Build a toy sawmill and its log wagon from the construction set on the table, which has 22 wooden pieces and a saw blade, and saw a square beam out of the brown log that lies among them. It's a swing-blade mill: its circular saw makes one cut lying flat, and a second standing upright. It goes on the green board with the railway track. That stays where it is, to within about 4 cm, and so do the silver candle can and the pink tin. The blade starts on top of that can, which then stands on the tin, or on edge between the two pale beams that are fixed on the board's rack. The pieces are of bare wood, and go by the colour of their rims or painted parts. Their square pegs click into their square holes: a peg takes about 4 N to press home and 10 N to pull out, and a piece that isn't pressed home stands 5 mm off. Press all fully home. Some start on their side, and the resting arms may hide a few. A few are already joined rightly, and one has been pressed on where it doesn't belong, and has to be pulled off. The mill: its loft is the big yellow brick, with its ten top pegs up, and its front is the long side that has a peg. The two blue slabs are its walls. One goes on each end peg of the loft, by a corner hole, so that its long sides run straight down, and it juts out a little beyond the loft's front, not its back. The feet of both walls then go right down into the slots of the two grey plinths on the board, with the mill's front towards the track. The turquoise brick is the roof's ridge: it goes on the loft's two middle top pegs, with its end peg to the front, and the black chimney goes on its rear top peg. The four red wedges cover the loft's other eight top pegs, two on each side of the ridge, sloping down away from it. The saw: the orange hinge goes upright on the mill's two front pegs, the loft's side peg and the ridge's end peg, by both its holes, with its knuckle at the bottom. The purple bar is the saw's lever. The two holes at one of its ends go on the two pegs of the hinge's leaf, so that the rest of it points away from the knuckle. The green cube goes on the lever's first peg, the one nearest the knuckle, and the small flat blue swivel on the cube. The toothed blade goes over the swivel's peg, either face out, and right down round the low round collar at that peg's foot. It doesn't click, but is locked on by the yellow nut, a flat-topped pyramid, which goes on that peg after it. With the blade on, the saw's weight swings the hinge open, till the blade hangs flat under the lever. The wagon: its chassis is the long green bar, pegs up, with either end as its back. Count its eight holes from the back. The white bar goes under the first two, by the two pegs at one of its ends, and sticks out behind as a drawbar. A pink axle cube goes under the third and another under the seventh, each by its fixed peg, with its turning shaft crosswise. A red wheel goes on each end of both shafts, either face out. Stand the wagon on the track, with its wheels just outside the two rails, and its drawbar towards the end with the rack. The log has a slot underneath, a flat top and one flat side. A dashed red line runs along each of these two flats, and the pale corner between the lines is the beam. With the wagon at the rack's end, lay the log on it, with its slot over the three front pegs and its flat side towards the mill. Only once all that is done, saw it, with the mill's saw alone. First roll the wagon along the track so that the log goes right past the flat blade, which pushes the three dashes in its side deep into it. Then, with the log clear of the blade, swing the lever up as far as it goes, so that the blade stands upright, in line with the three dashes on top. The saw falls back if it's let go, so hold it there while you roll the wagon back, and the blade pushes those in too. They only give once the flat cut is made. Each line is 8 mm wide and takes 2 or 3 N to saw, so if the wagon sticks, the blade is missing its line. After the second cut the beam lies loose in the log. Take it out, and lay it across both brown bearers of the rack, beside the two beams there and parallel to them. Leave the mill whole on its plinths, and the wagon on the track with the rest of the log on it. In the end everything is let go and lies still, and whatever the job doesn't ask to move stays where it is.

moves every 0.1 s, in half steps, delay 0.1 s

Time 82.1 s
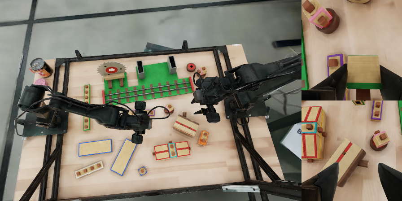C569 R540675311450586487486507599044 L492705306550583524484536408031

L434468534558552564490
L436482534556554564490
L437496532554554566490
L440508532550556567490
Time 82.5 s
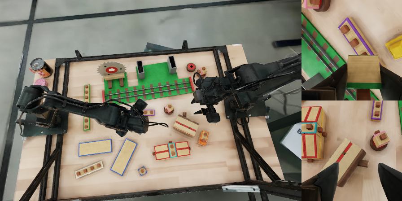C569 R540675311450586487486507599044 L479699313525586544435549442031

L442514532547554569490
L449514531541554570490
L453512529539552572490
L468526519525536553490
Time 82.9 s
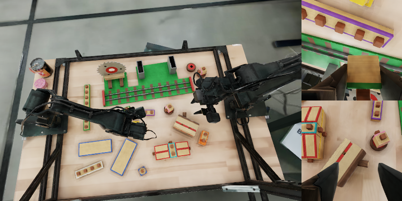C569 R540675311450586487486507599044 L468702319506577564403520485031

L479540512517522534490
L491528505507510513490
L498508504502504504490
hold
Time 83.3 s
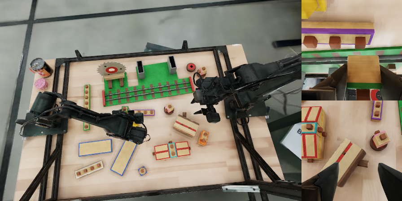C569 R540675311450585487486507599044 L465707321501571571400500501031

hold
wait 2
L502514500502500500490
L502526500504502500490
L500522500
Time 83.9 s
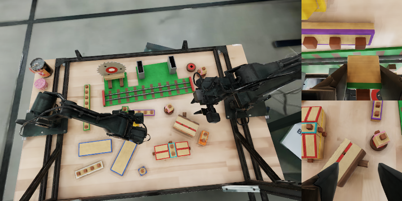C569 R540675311450585487486507599044 L465707321501571570400500501031

L500518500
L498518500
L500514500
L498512500
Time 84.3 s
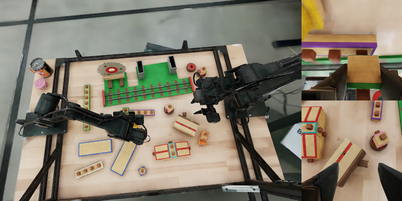C569 R540675311450585487486507599044 L465712321501570571400500502031

L498510498500500502490
L496512498
L496512498498498502490
L496514500
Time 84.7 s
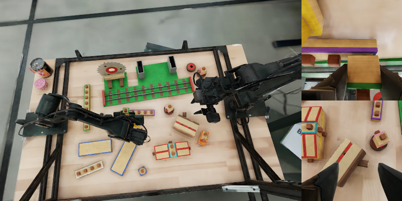C569 R540675311450585487486507599044 L465713321501570572400500502031

L496514500
L496514500498500504490
L496510500
L496508498
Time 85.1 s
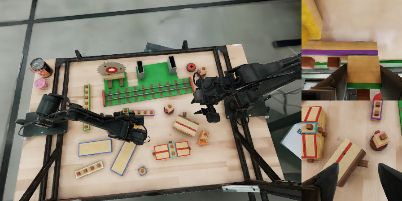C569 R540675311450585487486507599044 L465714321501570572400500502031

L496508498
L498508500
L498508500
L496508500
L498508498
L496508500
L498508500
L496508498
L496508498
L496508500
L498508500
L496510500
L496508498
L500500500500500500490
L502494504502500500490
L502496504502500500514
L500498502
hold
L498502500500500500491
L500500500500500500489
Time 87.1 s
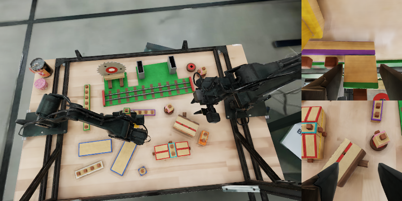C569 R540675311450585487486507599044 L465714321501570572400500501042

L500500500500500500493
hold
hold
hold
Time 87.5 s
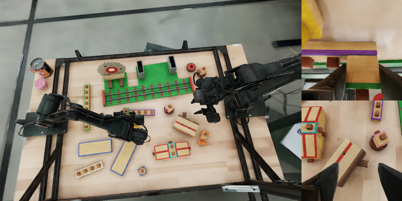C569 R540675311450585487486507599044 L465714321501570572400499501033

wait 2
L498482480
L498464460
L507458426480494496520
L518464403459488490520
L530478378431480483512
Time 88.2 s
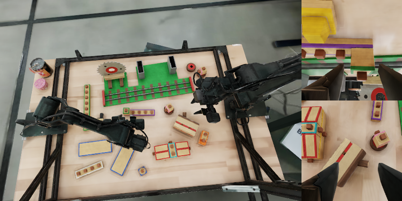C569 R540675311450585487486507599044 L466708311501575566400501499046

L538490365416474479500
L542494360406472478500
L542494358406472478500
L542492360408472479500
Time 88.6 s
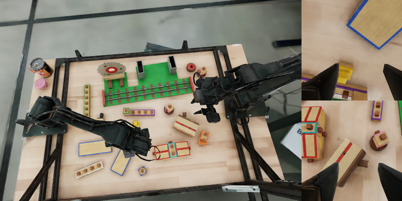C569 R540675311450585487486507599044 L472706288503597523402508481052

L542492360410472479500
L531492389427478485500
L525494414443484488500
L514496457471492493500
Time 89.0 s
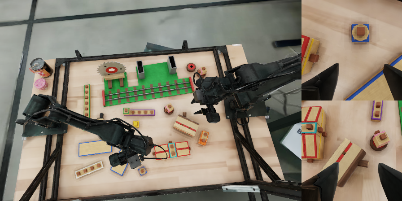C569 R540675311450585487486507599044 L481704260519591463410502457052

L503502486490498499500
hold
hold
hold
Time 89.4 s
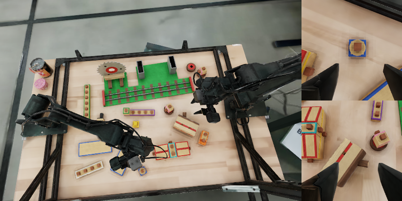C569 R540675311450585487486507599044 L482704256522587456411499455052

hold
L509524487
L519546474500500498500
L519556470500502498491
L517550474500500498491
L512542479500500500494
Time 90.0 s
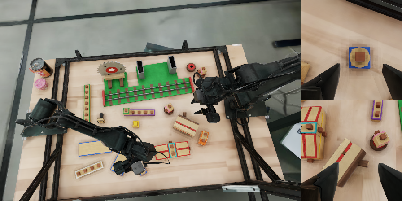C569 R540675311450585487486507599044 L484712252522587456410500455047

L510532483
L507514493500500500460
L502504498500500500460
L500500500500500500468
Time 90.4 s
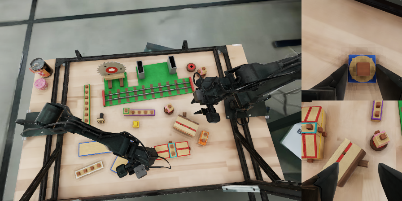C569 R540675311450585487486507599044 L486718249522587456410500456031

L500500500500500500470
L500500500500500500470
L500500500500500500470
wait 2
L497472506500496500490
L495442512
L484440561498474500490
L470456603498454500490
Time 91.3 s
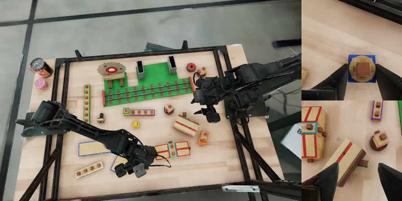C569 R540675311450585487486507599044 L485711251524587456412500453031

L461470631498440502490
L461470633500440502490
L459470633500442500490
L458470635500440500490
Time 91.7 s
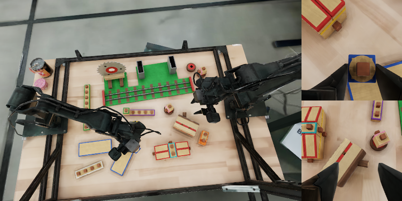C569 R540675311450585487486507599044 L478704276538587469437500423031

L458470635500440500490
L460470635498440500490
L459472633498442500490
L459474631500442500490
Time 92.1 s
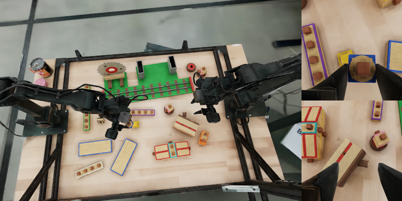C569 R540675311450585487486507599044 L471697303548587487473500404031

L471500594500460502490
L482526559500474502490
L492524521500490500490
L495508508
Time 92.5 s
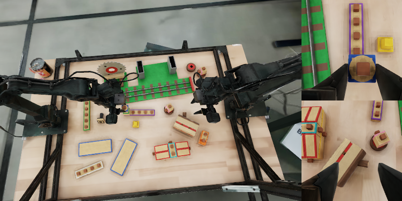C569 R540675311450585487486507599044 L465697320549587499498500400031

hold
hold
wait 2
L500516498500500502490
L502530500498502504490
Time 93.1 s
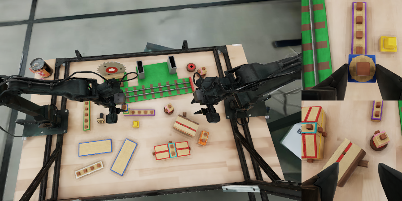C569 R540675311450585487486507599044 L465698320550587500499500400031

L500526500
L500518500
L500520500
L500516500
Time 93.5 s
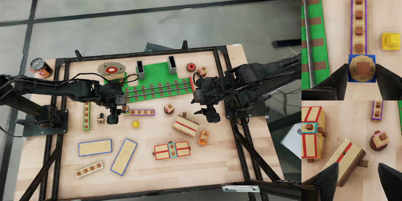C569 R540675311450585487486507599044 L465703320548588499498499400031

L498512500
L496512500502500502490
L496508500
L496508500500500504490
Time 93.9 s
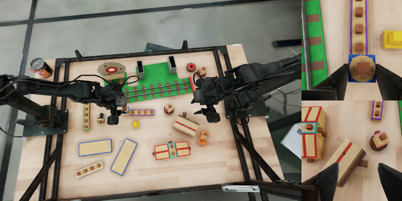C569 R540675311450585487486507599044 L465705320548588499498500400031

L494512499
L496512500
L494514499
L492514499500500504490
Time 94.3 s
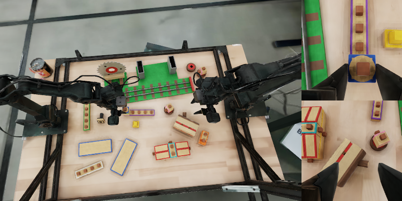C569 R540675311450585487486507599044 L465706320548588499498500400031

L492514499
L494510499
L494510499
L496510500
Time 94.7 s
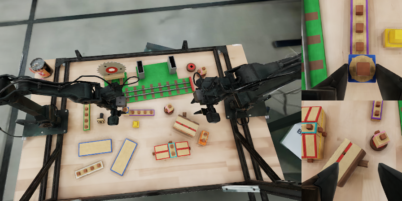C569 R540675311450585487486507599044 L465706320548588499498500400031

L494508499
L494508499
L494510499
L496510500
L494510499
L494508499
L494510499
L496510500
L494510499
L494508499
L494510499
L494510499
L494510499
R505510533497518494529 L502500500500500500490
R512522563493534487529 L506492501500500498490
R518536598488554481519 L504494500500500498515
R521542615486564477500 L502498500500500500515
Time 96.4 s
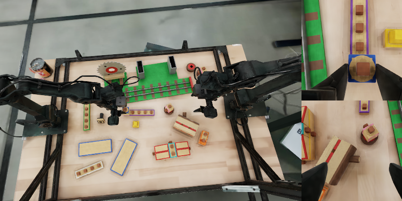C569 R542678320453588492502510599072 L465706320548588499498500400031

R522544625484570476500 L500500500500500500513
R522544623484570476500
R524546623484570474500 L490482499
R522546623484568474500 L480462500
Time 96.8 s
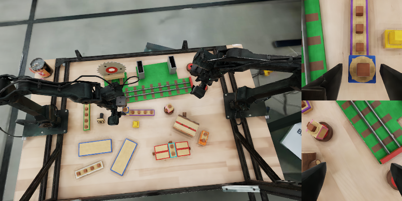C569 R546686344467594502550515585073 L465705320548588499498500400044

R521544627486570477500 L474450501
R522544625486570477500 L472450501
R522542625486570477500 L484468500
R522542623486568477500 L496490500
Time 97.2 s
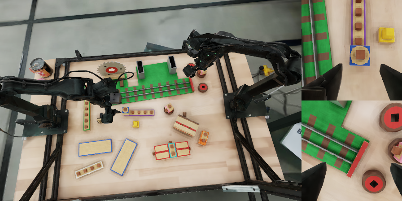C569 R551695368485599504586511550073 L460697320548588499499499400044

R518536598488554481500
R515528576489542485500
R504512539495522491500
R503504512498508498500
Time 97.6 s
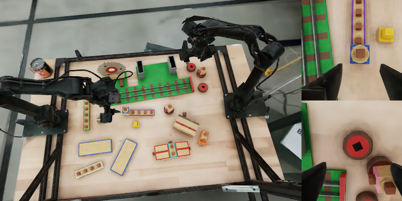C569 R554702386499600499598501517073 L460696320548588499499500400044

hold
hold
hold
hold
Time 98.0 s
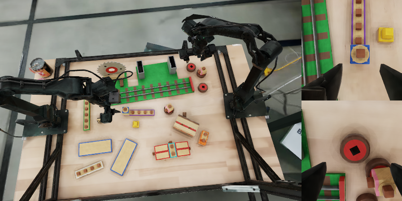C569 R554702386500600498599501516073 L460696320548588499499500400044

hold
R498514500500480500500
R498526502502460498500
R496538502502440498500
R496544502502432500500
R498550500500450500491
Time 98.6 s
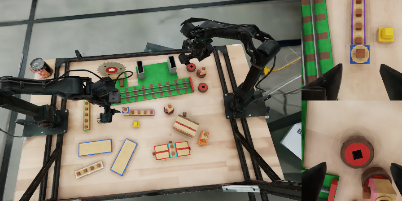C569 R554707387500600499590501544073 L460696320548588499499500400044

R500554500500470500491
R498546500500488500494
R500538500
R500518500500500500460
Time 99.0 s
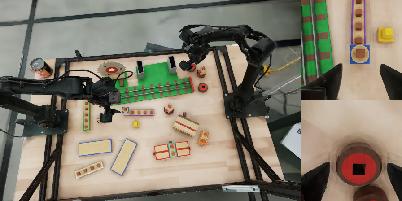C569 R554716387499600499580501561065 L460696320548588499499500400044

R500506500500502498460
R498500500500500500460
R498500502500500500460
R500502502500500500460
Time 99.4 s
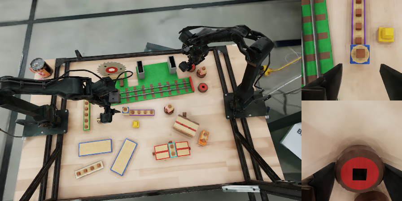C569 R554719386500600498579501561051 L460696320548588499499500400044

R500500500500500500460
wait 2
R502466500
R502434500
R515392493500510500490
